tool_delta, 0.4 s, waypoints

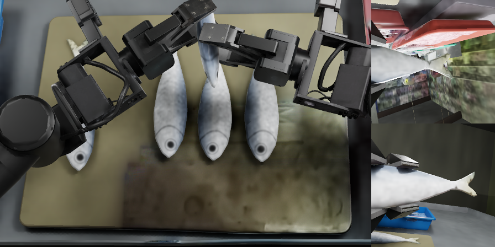R -32 628 321, -95 -7 30, -2 99 15, 59. L -34 622 362, 84 -7 54, 2 -99 -15, 53. Camera 1624, -10 95 30, 99 10 0

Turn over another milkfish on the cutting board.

R500501485500500500513 L500499490499500500494
